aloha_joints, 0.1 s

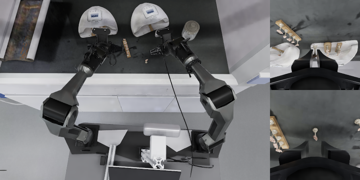R joints 29 114 -94 -6 48 15, 446 -77 53, 45 14 -88, -29 96 1, 25. L joints -17 94 -69 21 32 -32, 433 201 99, 67 -1 -74, 2 100 0, 9. Camera -44 40 852, 31 2 -95, 5 -100 0
[-0.304, 1.635, -1.207, 0.373, 0.554, -0.551, 0.10, 0.509, 1.989, -1.644, -0.103, 0.846, 0.254, 0.29]

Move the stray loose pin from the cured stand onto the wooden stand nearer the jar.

[-0.304, 1.635, -1.207, 0.373, 0.554, -0.551, 0.09, 0.513, 2.003, -1.610, -0.112, 0.796, 0.269, 0.29]
